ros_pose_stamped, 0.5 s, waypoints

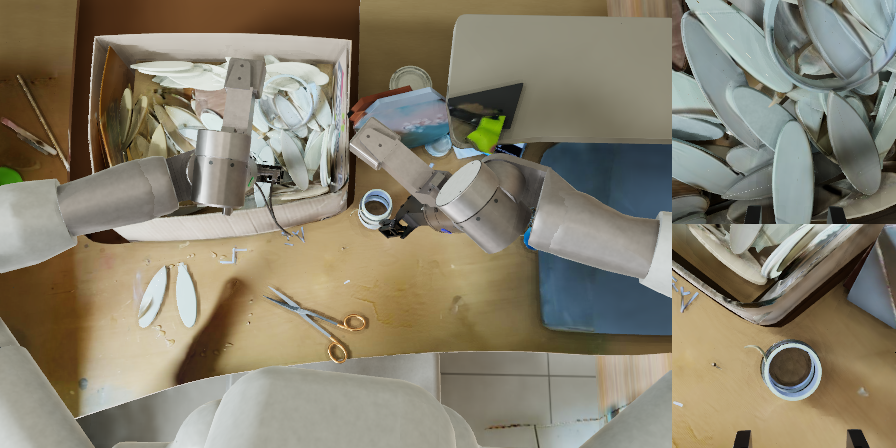R 350 -96 133, 22 26 -94, 77 -64 0, 57. L 411 116 98, 29 -9 -95, -10 -99 6, 40. Camera 104 -7 1080, 23 0 -97, 2 -100 0
right_pose: {position: {x: 0.3502, y: -0.0958, z: 0.1328}, orientation: {x: -0.892, y: -0.417, z: -0.156, w: 0.074}}
right_gripper: {position: 0.0571}
left_pose: {position: {x: 0.4112, y: 0.1161, z: 0.0976}, orientation: {x: 0.988, y: -0.046, z: 0.146, w: 0.036}}
left_gripper: {position: 0.0405}

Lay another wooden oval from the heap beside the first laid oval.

right_pose: {position: {x: 0.3501, y: -0.0956, z: 0.1329}, orientation: {x: -0.892, y: -0.417, z: -0.156, w: 0.074}}
right_gripper: {position: 0.0583}
left_pose: {position: {x: 0.4202, y: 0.1132, z: 0.0597}, orientation: {x: 0.991, y: -0.039, z: 0.128, w: 0.027}}
left_gripper: {position: 0.0412}
